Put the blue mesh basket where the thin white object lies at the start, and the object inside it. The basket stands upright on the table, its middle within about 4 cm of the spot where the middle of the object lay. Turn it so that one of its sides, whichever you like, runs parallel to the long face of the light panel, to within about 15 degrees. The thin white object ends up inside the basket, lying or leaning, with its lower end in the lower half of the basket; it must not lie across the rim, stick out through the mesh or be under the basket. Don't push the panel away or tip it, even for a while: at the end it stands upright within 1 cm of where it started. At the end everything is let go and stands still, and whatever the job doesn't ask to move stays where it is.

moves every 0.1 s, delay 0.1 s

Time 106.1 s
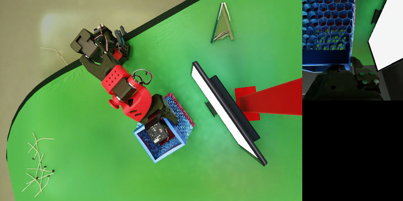C572 R481601244542580456418513445009

R503490501497499497492
R503490501496499497492
R502490501497499497492
R502490501497499497492
R503495502497499497509
R504500503496498497500
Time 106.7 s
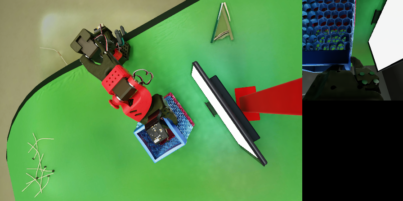C572 R481601244542580457418513445009

R504502505497498496500
R504503507498499496500
R504503508499499497500
R504501508500499497500
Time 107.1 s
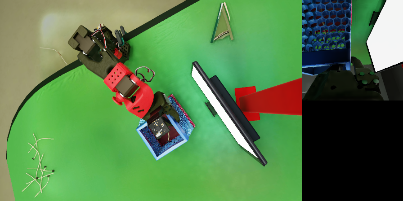C572 R482604246545578456419514443009

R504500507500499497500
R503498505
R504499506
R505501507
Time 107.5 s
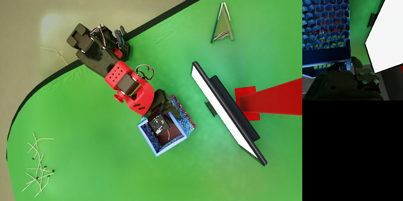C572 R482604247546577456419516444009

R505502509500498498500
R505502509
R504501507
R503501506
